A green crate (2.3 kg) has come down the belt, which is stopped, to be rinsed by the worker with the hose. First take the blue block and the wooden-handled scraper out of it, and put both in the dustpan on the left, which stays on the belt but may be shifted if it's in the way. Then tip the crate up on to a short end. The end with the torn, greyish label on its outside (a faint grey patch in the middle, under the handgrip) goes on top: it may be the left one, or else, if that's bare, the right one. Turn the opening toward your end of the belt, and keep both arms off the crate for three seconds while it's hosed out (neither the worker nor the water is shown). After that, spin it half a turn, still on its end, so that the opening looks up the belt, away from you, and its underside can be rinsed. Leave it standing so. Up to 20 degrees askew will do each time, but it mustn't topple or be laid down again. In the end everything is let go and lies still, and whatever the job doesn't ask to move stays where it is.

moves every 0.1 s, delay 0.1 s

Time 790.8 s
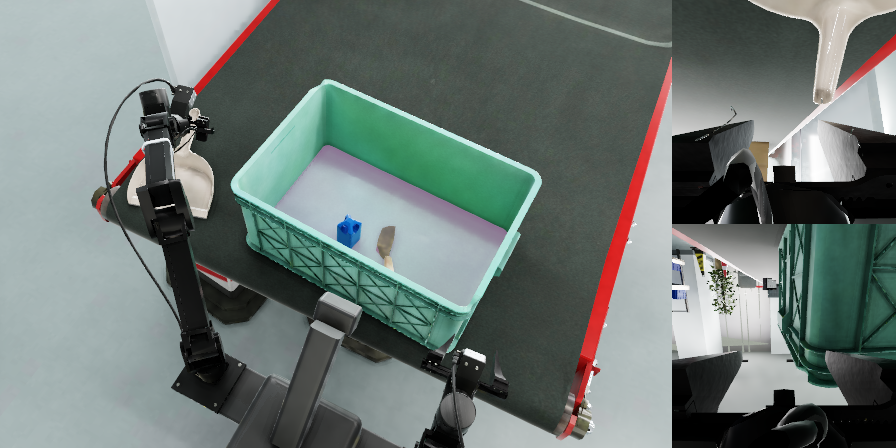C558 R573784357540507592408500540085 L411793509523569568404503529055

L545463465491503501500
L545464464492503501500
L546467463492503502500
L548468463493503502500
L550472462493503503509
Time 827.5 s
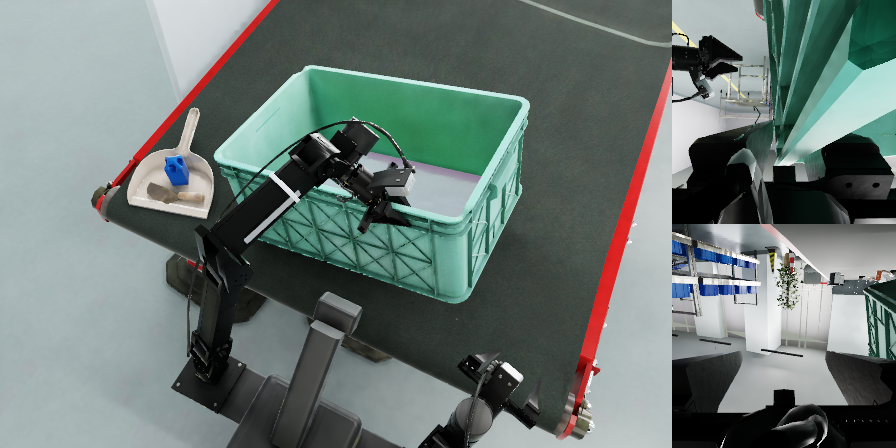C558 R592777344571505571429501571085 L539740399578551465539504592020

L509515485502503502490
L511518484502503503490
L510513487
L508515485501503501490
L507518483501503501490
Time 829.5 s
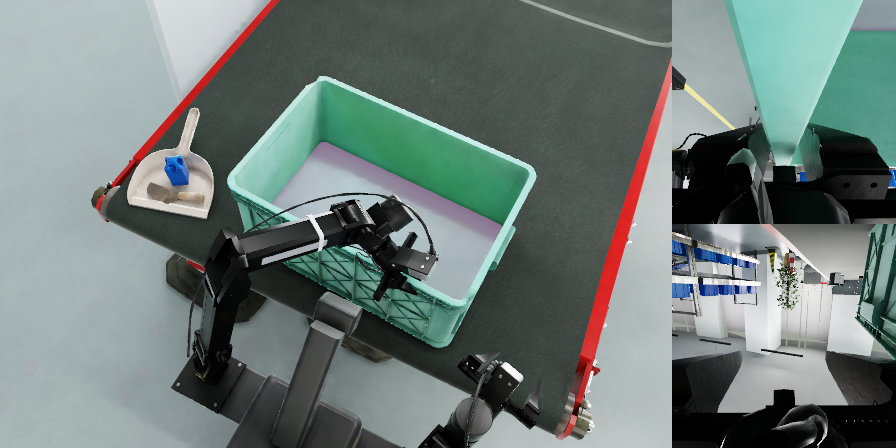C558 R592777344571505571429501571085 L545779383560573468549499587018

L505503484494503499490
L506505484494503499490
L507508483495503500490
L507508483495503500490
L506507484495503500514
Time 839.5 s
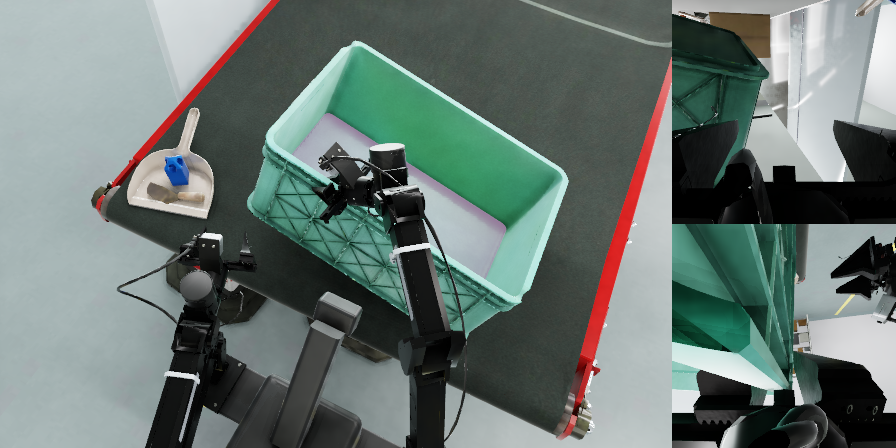C558 R492738422423545545445489417019 L441775417513503599401502513084

R554437506516514513490
R553441506515515512490
R553444506515515511490
R555446507514516511490
R557447508514518511490
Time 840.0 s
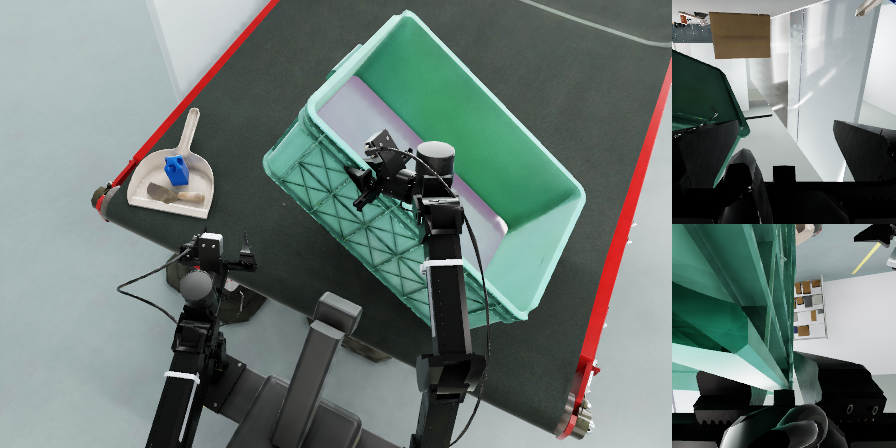C558 R508721421422525557439488422019 L441775417513503599401502513084

R558449510515520512490
R559452511515522512490
R558455512515524511490
R557459512514525510490
R553464512514526509490
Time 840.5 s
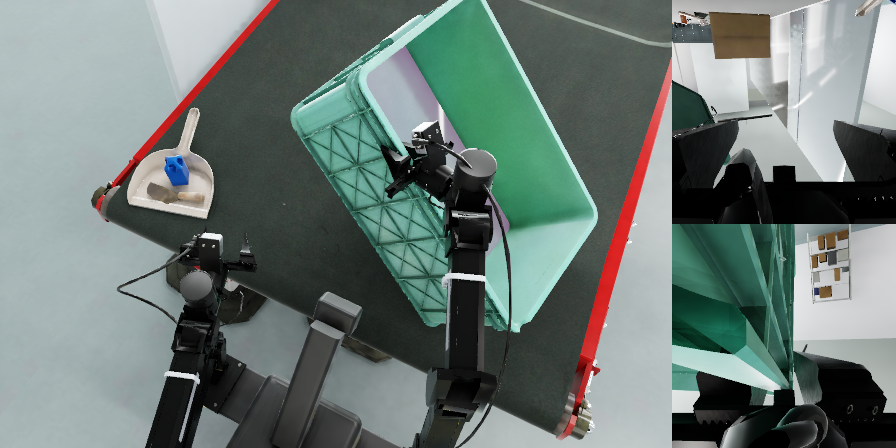C558 R524707423429504570430485430019 L441775417513503599401502513084

R552467512514528509490
R550469511515531509490
R550471511515532509490
R548473511514534509490
R546475511514535509490
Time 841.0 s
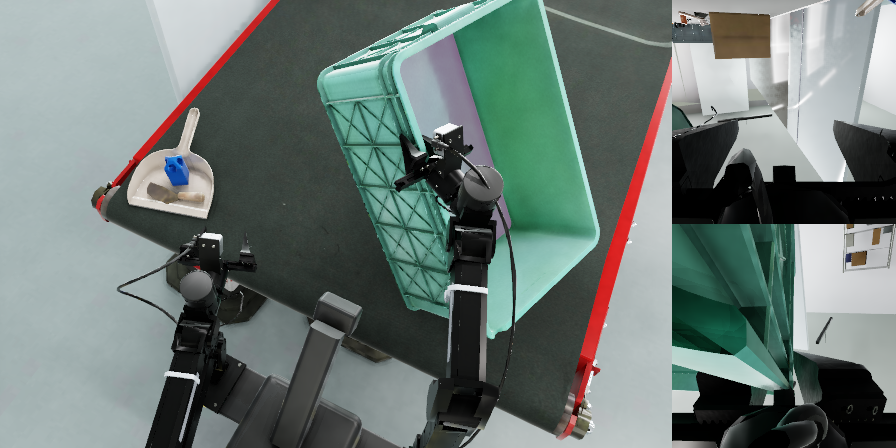C558 R532701424444488582420485442019 L441775417513503599401502513084

R543477510514536508490
R543478509514537508490
R541479508514537508490
R541479507514538509490
R539480507514538508490
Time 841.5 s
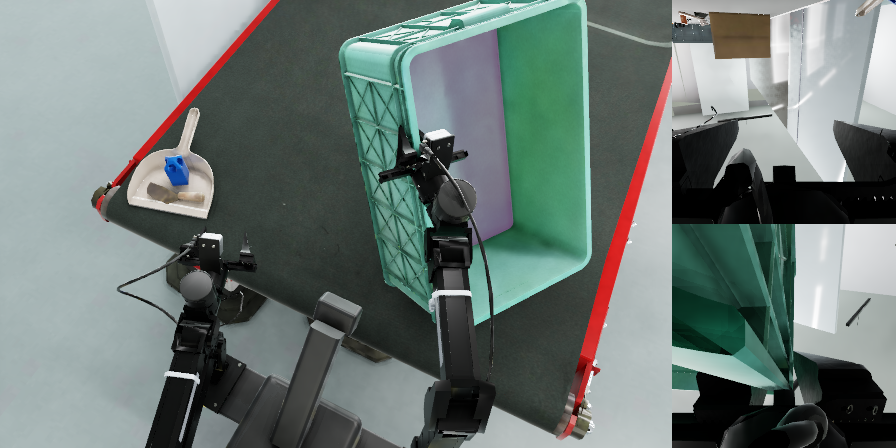C558 R531700428466475590408488462019 L441775417513503599401502513084

R538480507514539509490
R537481507514539508490
R536481505514538508490
R535481505514538508490
R534481505514538508490
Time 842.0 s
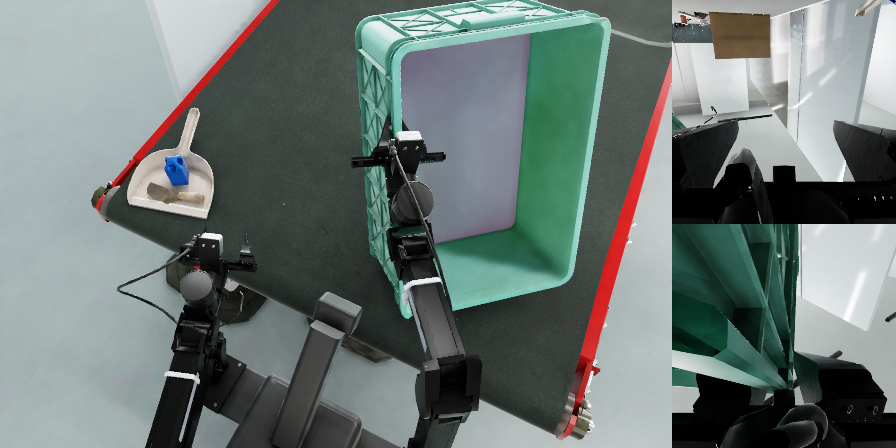C558 R526703436491464593401492487019 L441775417513503599401502513084

R534480504514538508490
R535479501514537509490
R540477493513531510490
R539479490512527510490
R536480490510525510490
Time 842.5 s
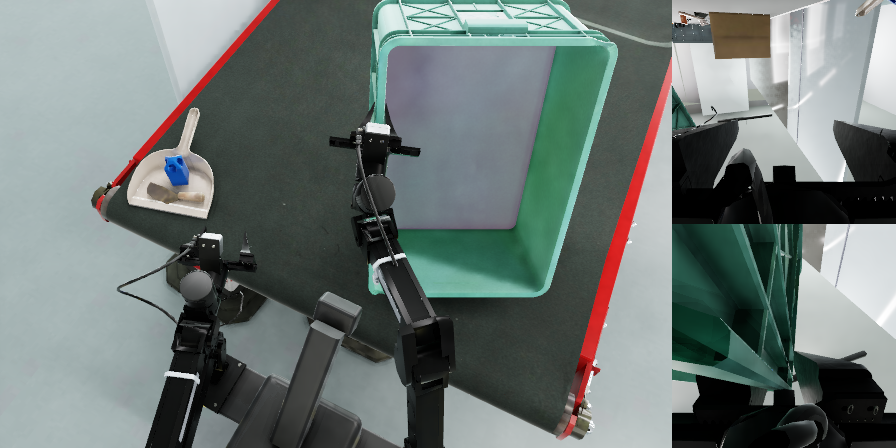C558 R522705446514454588401495513019 L441775417513503599401502513084

R535481491510524510490
R534481489509522510490
R534481486509521510490
R534481486508519510490
R533481486508519509490
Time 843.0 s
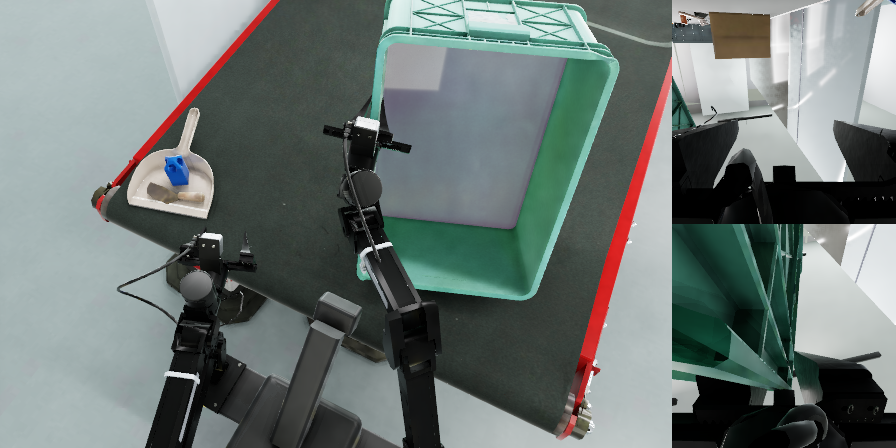C558 R521705450524450583403494525020 L441775417513503599401502513084

R532482486508518509490
R532482484507517510490
R533481481507515510490
R533481480506513510490
R533481480506513510490
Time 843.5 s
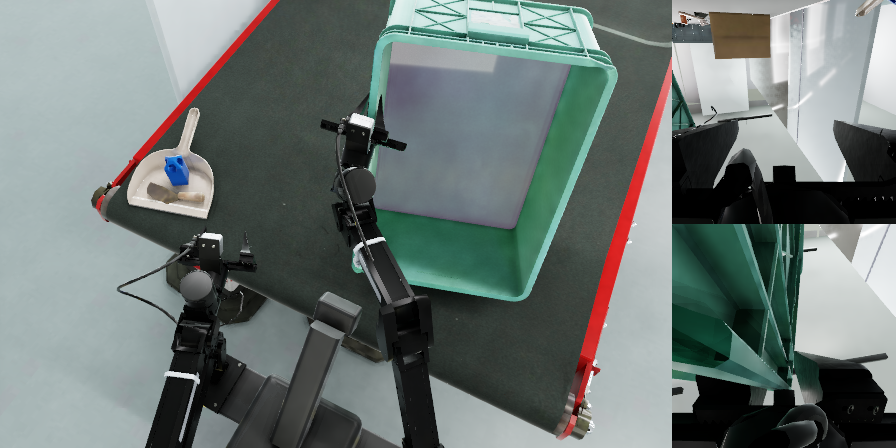C558 R521705452528447580405494530020 L441775417513503599401502513084

R533481480506513510490
R533481480506513510490
R531483481505512509490
R527488484504511509490
R519494489501508507490
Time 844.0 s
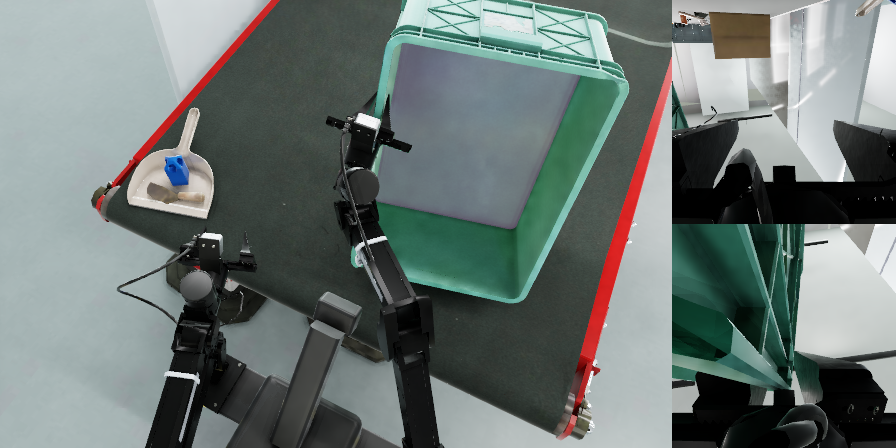C558 R525702450535445576407489535020 L441775417513503599401502513084

R510500495499505504490
R501505502497501501490
R494508508496498498490
R490510512496496495490
R491509511497496495490
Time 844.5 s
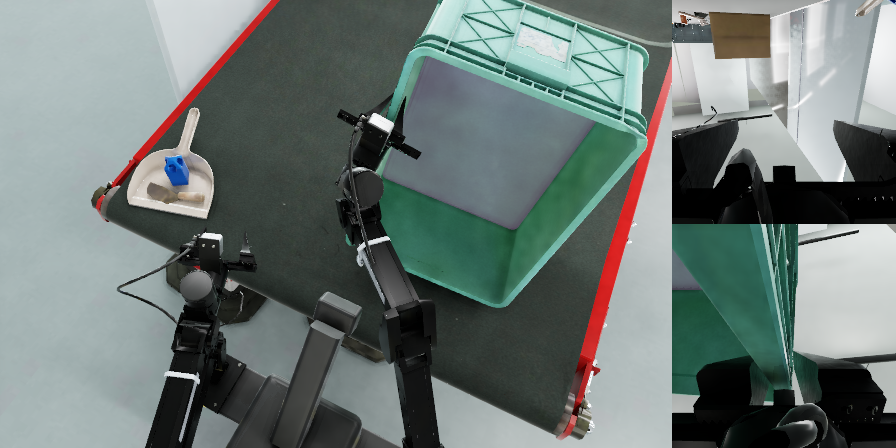C558 R531698445546446570412480543019 L441775417513503599401502513084

R494506508498497497490
R497504505
R501502502
R504500500
R505499498
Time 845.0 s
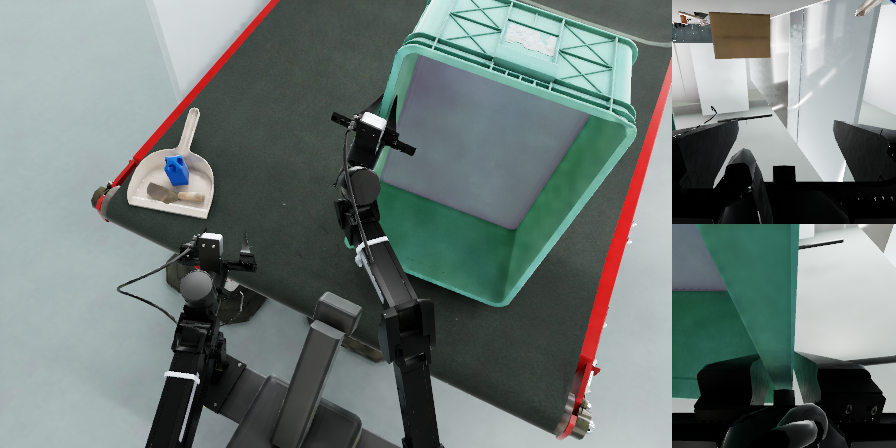C558 R528700447541447574409486540018 L441775417513503599401502513084

R505499498
R500503497
R495506496500502500490
R489511495498502499490
R484514496497502498490
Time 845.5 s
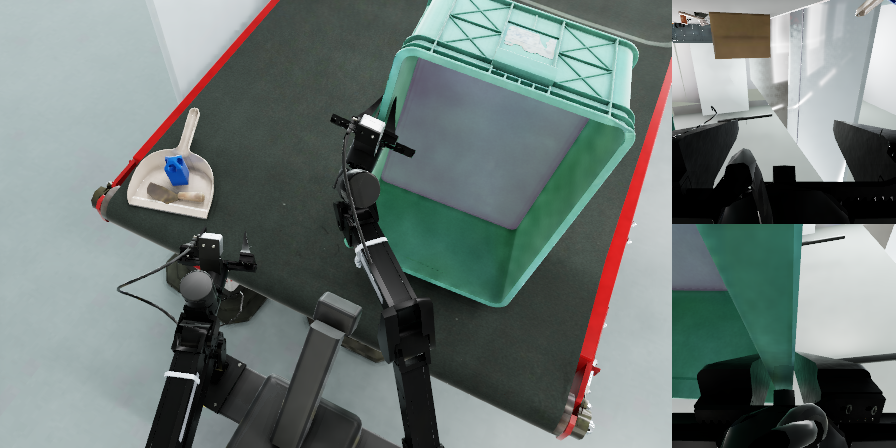C558 R527701446541445573409486540018 L441775417513503599401502513084

R481517497496502498490
R481517497496503499490
R482517496496503499490
R484516495497503499490
R488513494498503500490
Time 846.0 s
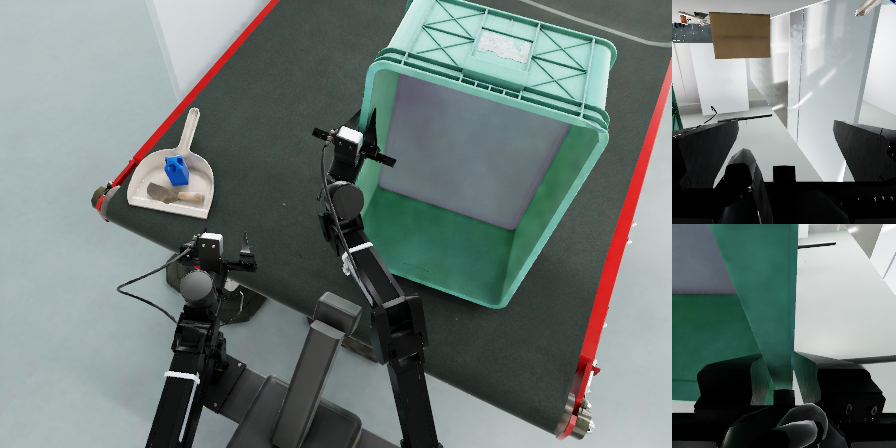C558 R517708446536445576408493539018 L441775417513503599401502513084

R492510493498503500490
R496506493499504501490
R497505495498503502490
R499504496498503502514
R499503497498503501500
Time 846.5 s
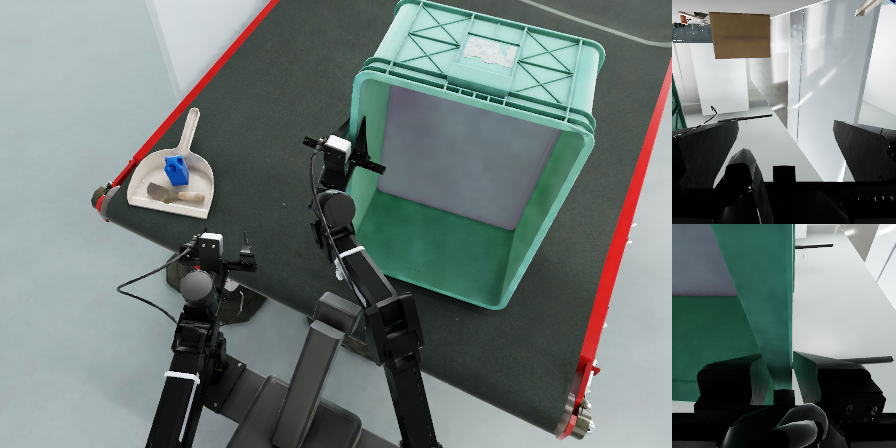C558 R513712444536445575408495540019 L441775417513503599401502513084

R499502498498502501535
R495502501498499499525
R490503503497497497512
R483503503497496496500
R483502503498496496500
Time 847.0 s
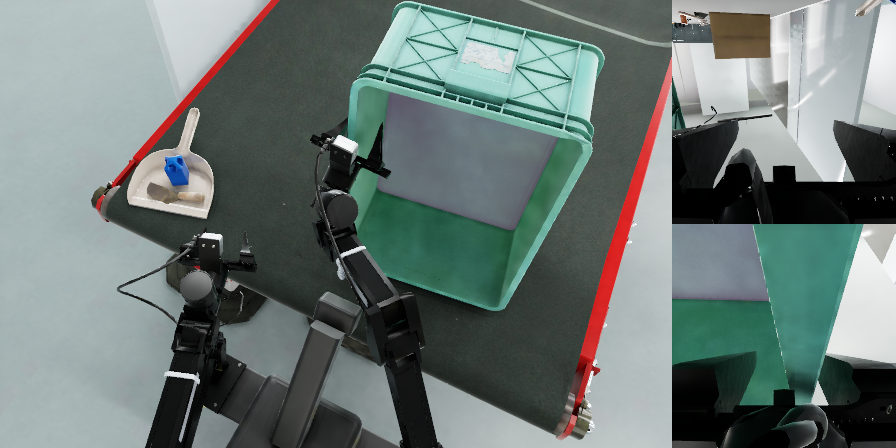C558 R518711443543447573411491546055 L441775417513503599401502513084

R486502503498496497500
R488502503499497497500
R491502503499497497500
R495501502
R497502502
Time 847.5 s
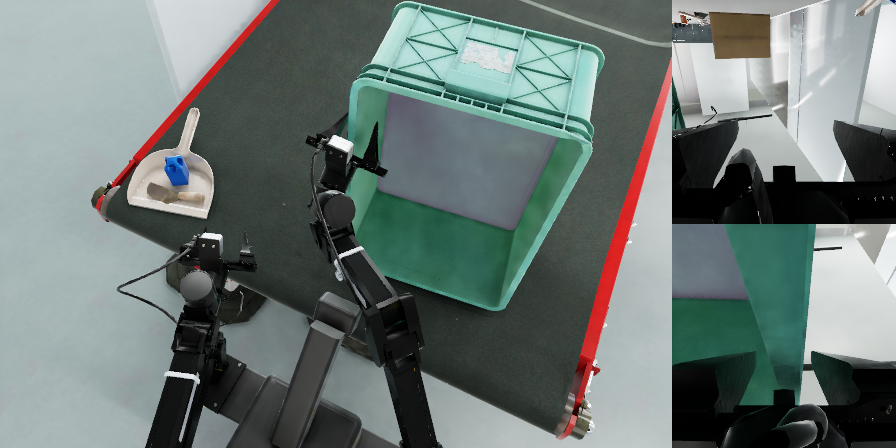C558 R515711443540447575410494543055 L441775417513503599401502513084

hold
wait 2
R495499487
R490499474
R486493459
R486490451
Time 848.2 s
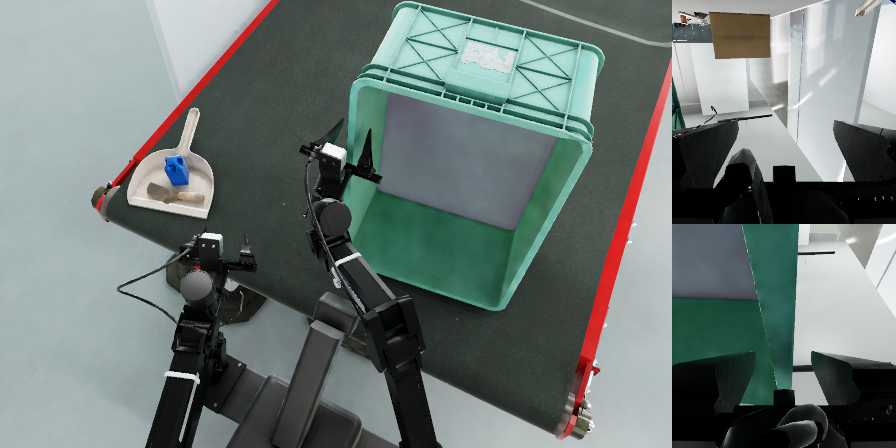C558 R511713438537447577409497542055 L441775417513503599401502513084

R498482465494499502500
R510475481487496501500
R521477490482495501500
R523488492480495501500
R527500489479495501500
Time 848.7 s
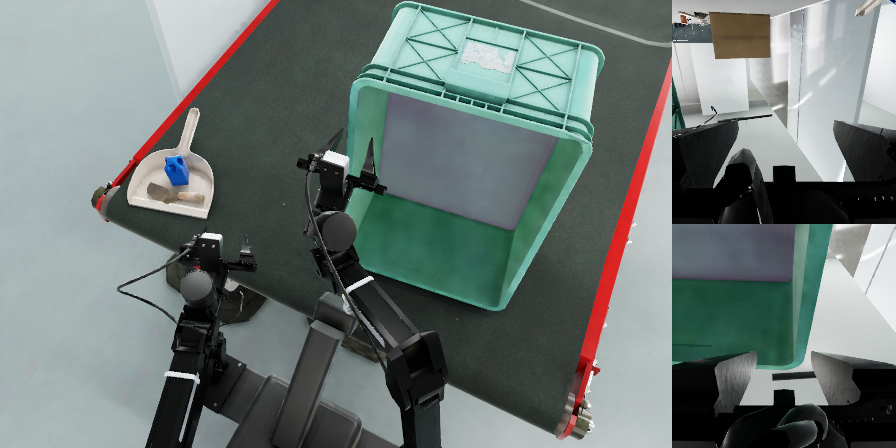C558 R512702424533459585407502537055 L441775417513503599401502513084

R533504484479495501500
R543510477479495502500
R549517472479494502500
R554528470479493503500
R555533469481491504500
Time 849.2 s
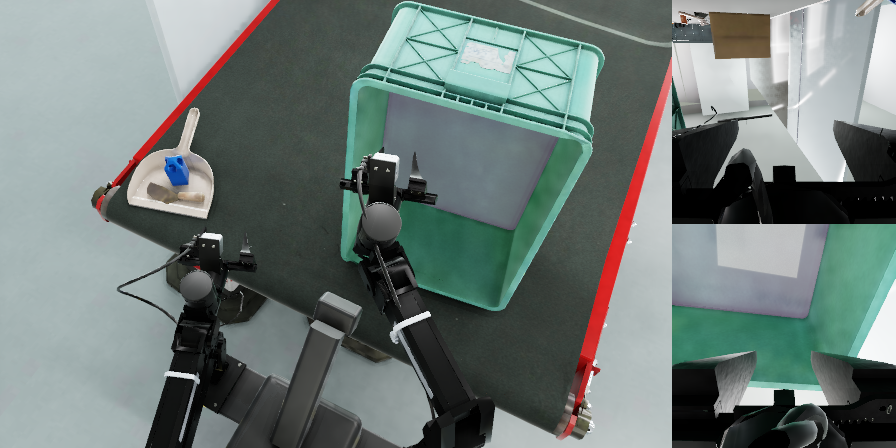C558 R533705414526490596405513527055 L441775417513503599401502513084

R552538472484489505500
R547540474487487505500
R541538476490485504500
R536534477493484503500
R533532477496484501500
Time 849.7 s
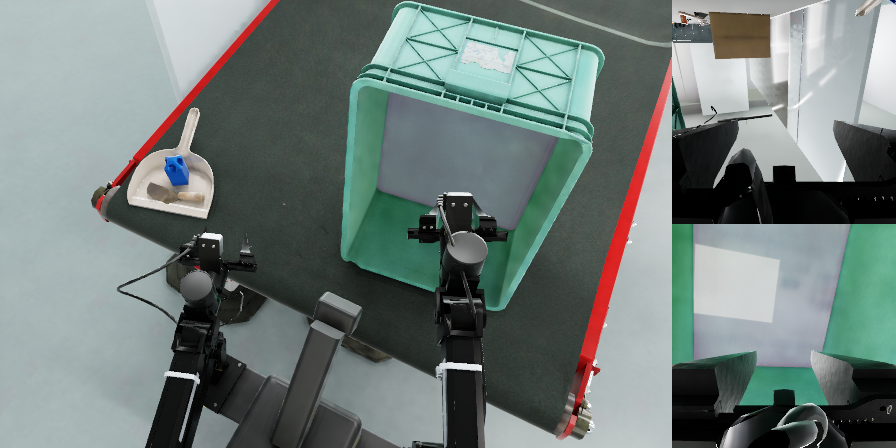C558 R559725402510516598401511508055 L441775417513503599401502513084

R533532477497484499500
R535534475498484497491
R537535474498483496491
R540540475498484496484
R541543476497486497488
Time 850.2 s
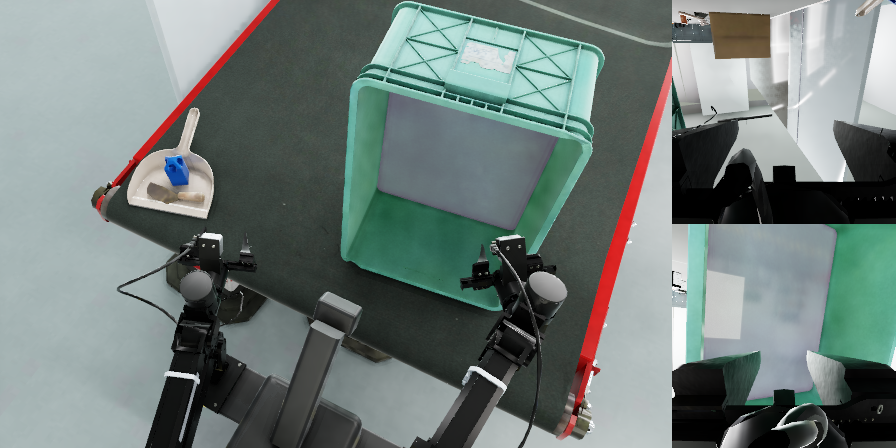C558 R579745390488526596401509485044 L441775417513503599401502513084

R543545481498487497481
R544545485499488498486
R545545493500488498482
R545547500501487498488
R542550511502486499489
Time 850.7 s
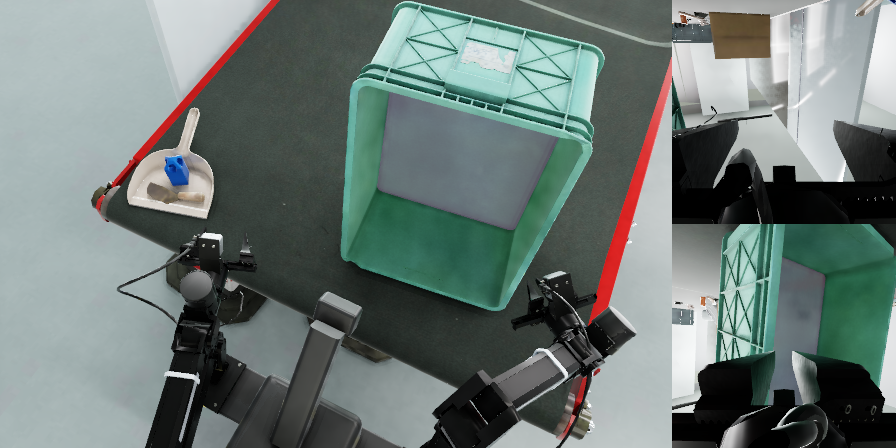C558 R602769384471531591405505468015 L441775417513503599401502513084

R538551518503485499494
R532551526504486499493
R528551531504486500500
R522547533504488500500
R516544532503490501500
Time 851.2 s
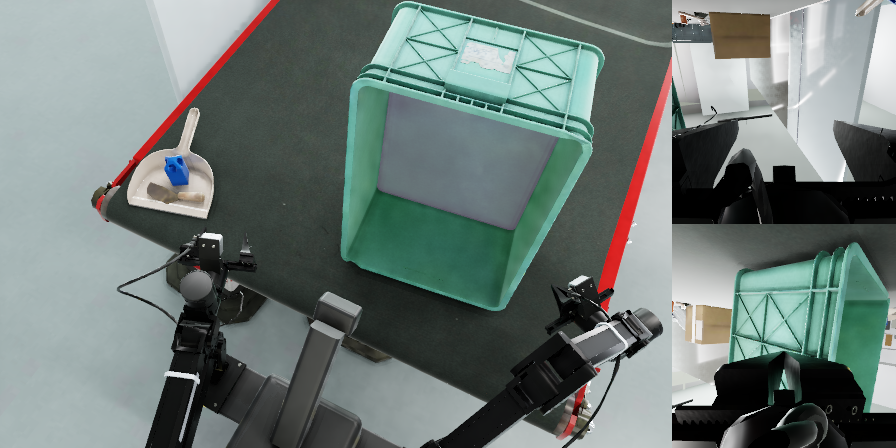C558 R621795396452529583415506448000 L441775417513503599401502513084

R511532525503493501500
R507523518503495501500
R503510508502498502500
R501503502
hold
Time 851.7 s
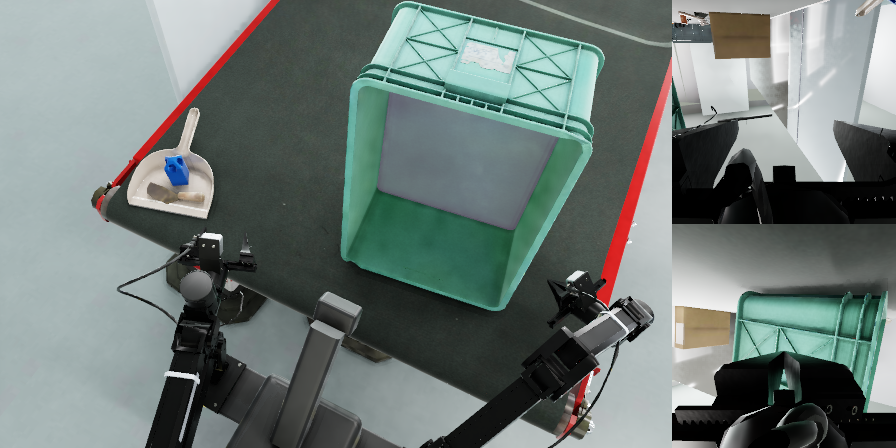C558 R625808405444527579420507441000 L441775417513503599401502513084

hold
hold
hold
hold
hold
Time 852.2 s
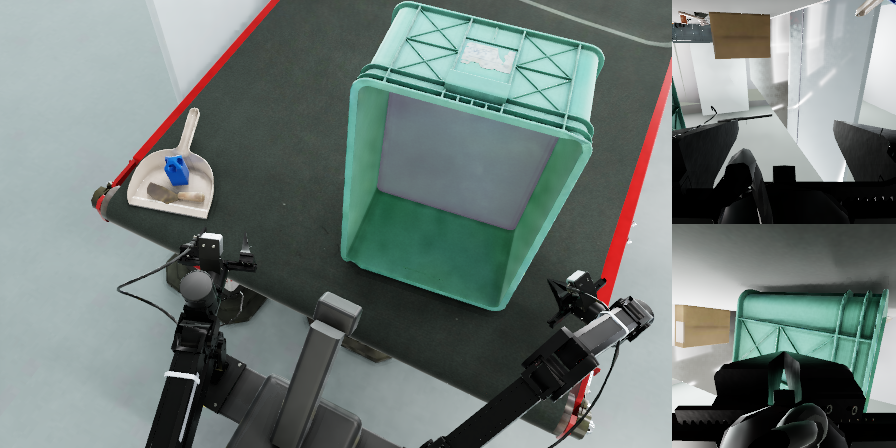C558 R625808406444526579420507441000 L441775417513503599401502513084

hold
hold
hold
hold
hold
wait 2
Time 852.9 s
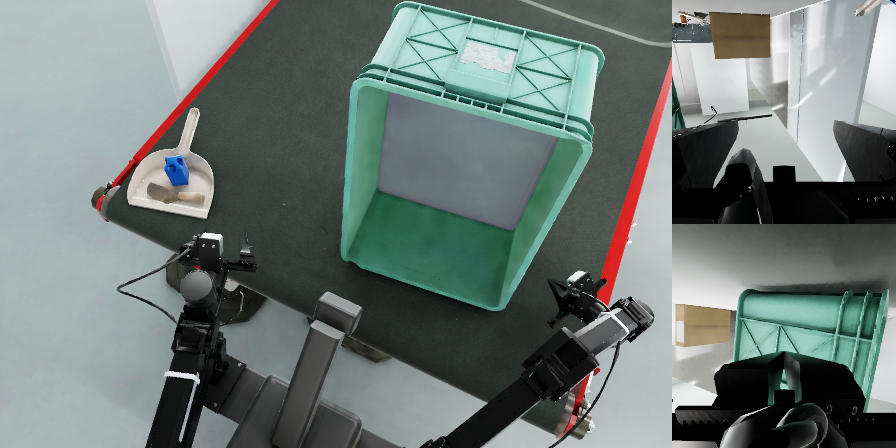C558 R625808406444525579420507441000 L441775417513503599401502513084

hold
hold
hold
hold
hold
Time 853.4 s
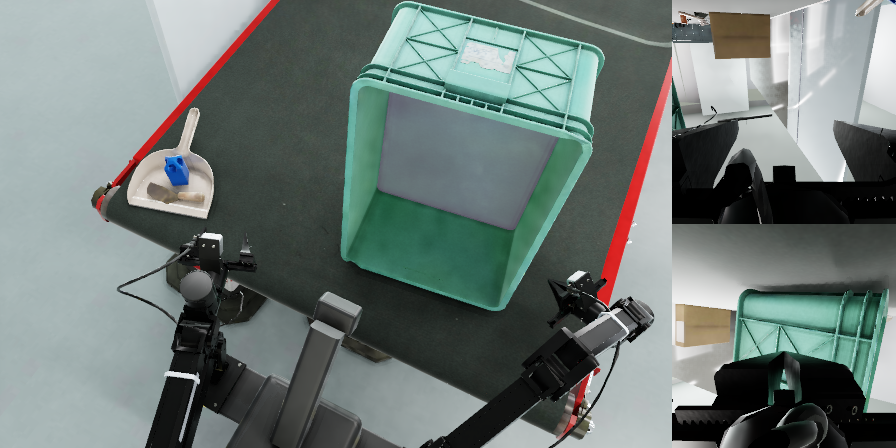C558 R625808406444525579420507441000 L441775417513503599401502513084

hold
hold
hold
hold
hold
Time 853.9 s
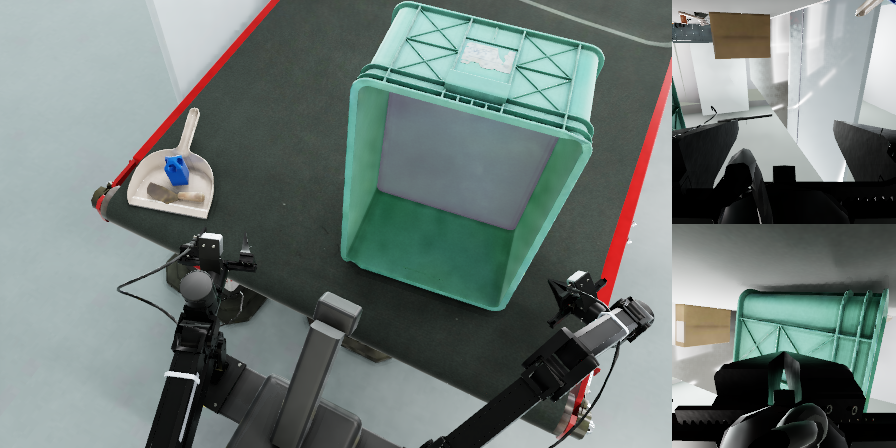C558 R625808406444525579420507441000 L441775417513503599401502513084

hold
hold
hold
hold
hold
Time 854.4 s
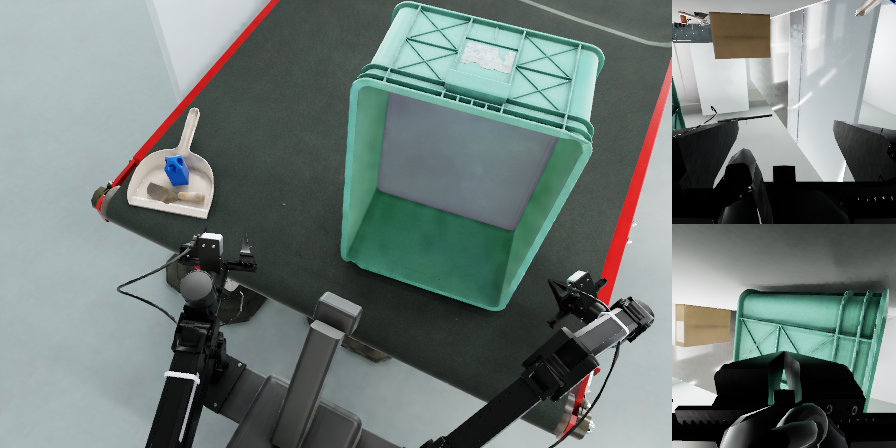C558 R625808406444525579420507441000 L441775417513503599401502513084

hold
hold
hold
hold
hold
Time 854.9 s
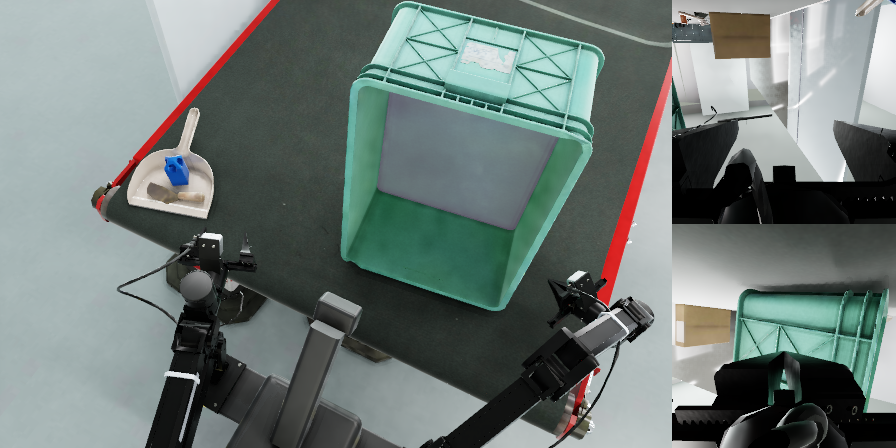C558 R625808406444525579420507441000 L441775417513503599401502513084

hold
hold
hold
hold
hold
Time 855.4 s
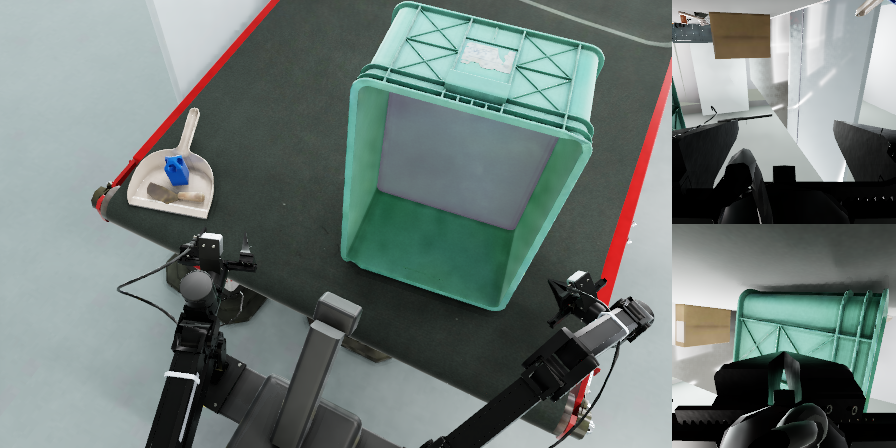C558 R625808406444525579420507441000 L441775417513503599401502513084

hold
hold
R491500504
R482500507
R474496512
R469493516501500497500
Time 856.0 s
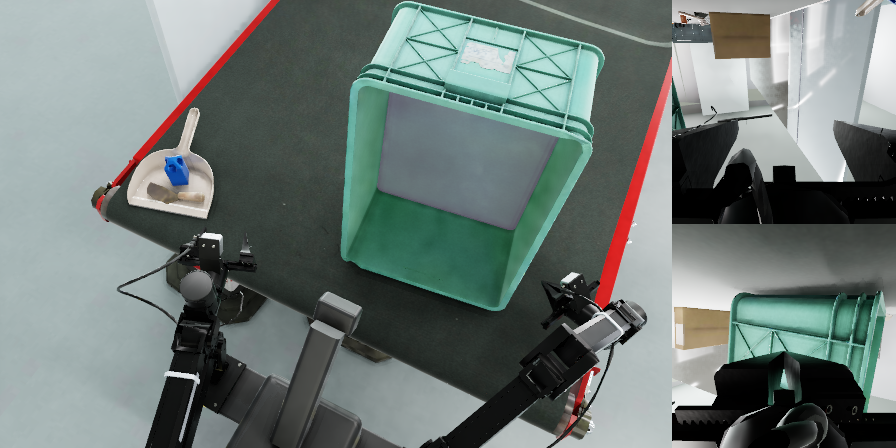C558 R620810406444525579419505441000 L441775417513503599401502513084

R471495516
R475496515
R483497512
R489496509
R492497505
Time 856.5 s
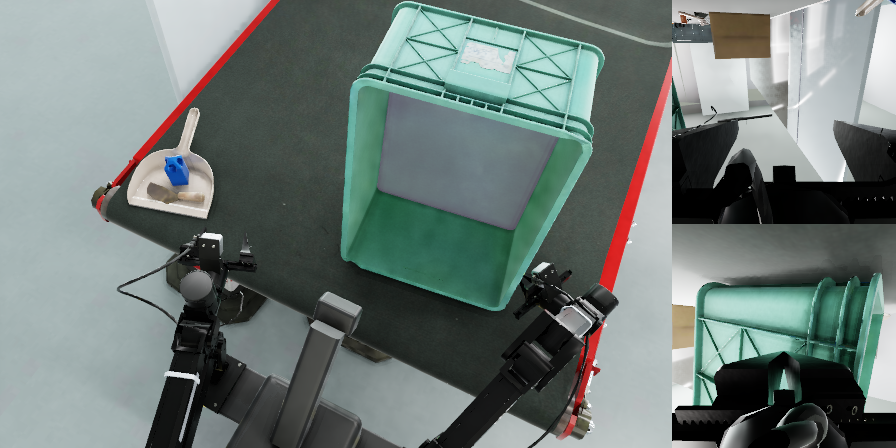C558 R606809411443525579420505440000 L441775417513503599401502513084

R493497502
R491497499500501499500
R488497497
R485496495500500502500
R483496493
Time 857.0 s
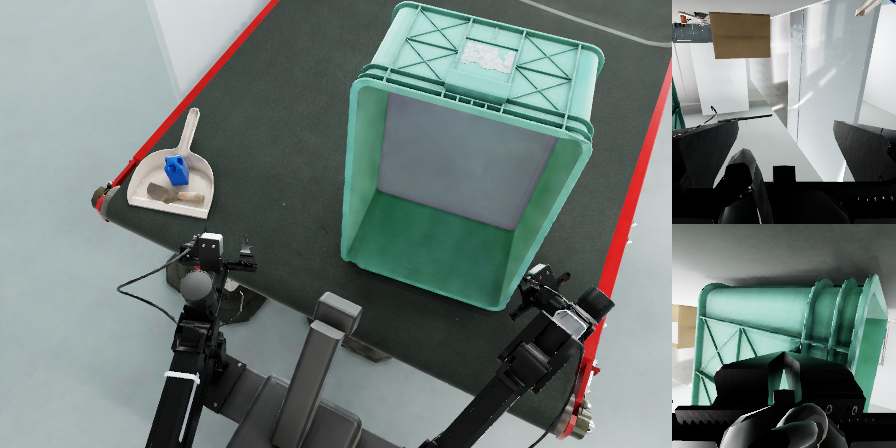C558 R605809410448527581418508444000 L441775417513503599401502513084

R479496492500499504500
R476496490500499505500
R474496490500499504500
R474496491501499504500
R473496492501499504500
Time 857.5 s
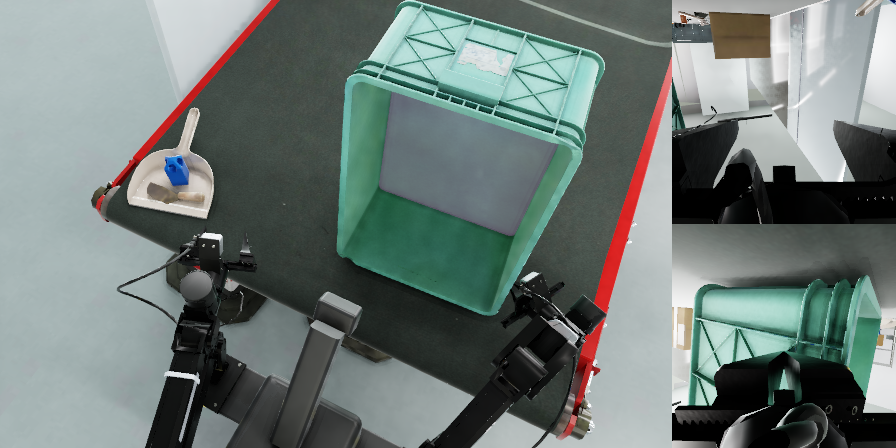C558 R601809405451527583415507447000 L441775417513503599401502513084

R472495492501498504500
R470495492500497505500
R470495492501497505500
R469495493501497505500
R468495493501497504500
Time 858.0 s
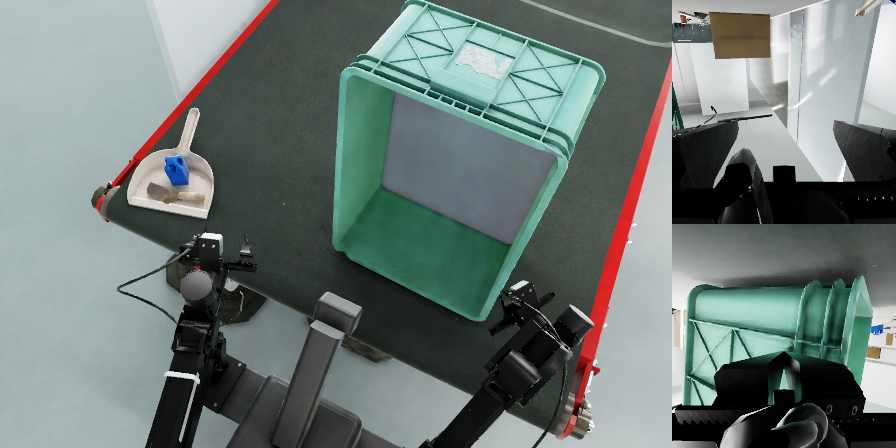C558 R594809400454527585413505451000 L441775417513503599401502513084

R467495494501496504500
R466494494501496504500
R466494494501495505500
R465494494502495505500
R464493495502495504500
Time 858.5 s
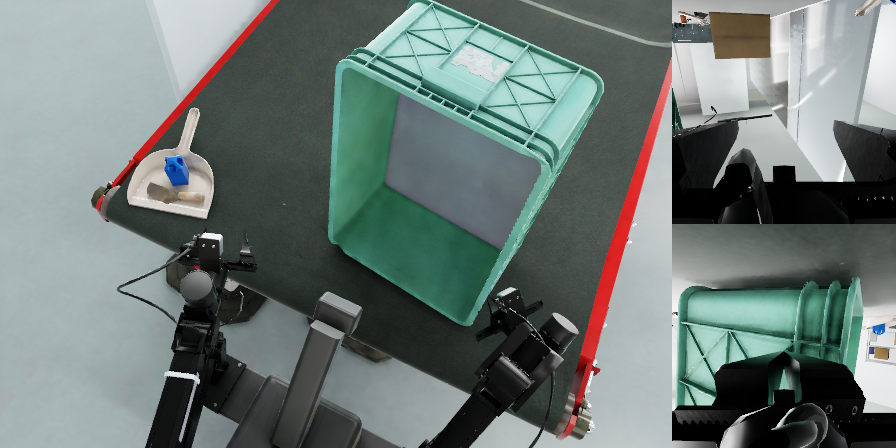C558 R587809396458528586411504455000 L441775417513503599401502513084

R463493495502494504500
R463493496502494505500
R463493496502494505500
R462493496502494504500
R462493497502493504500
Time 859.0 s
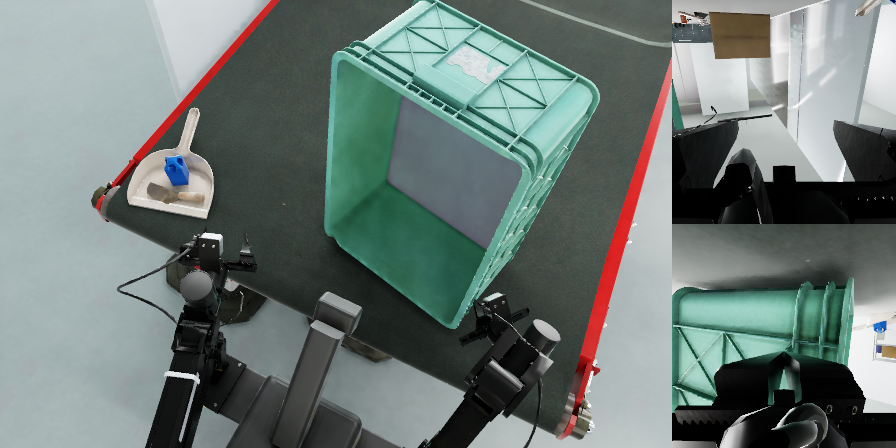C558 R579809393460528587409501458000 L441775417513503599401502513084

R462493497502493504500
R462493497502494504500
R462493497502494504500
R463492498503494504500
R464492498502494503500
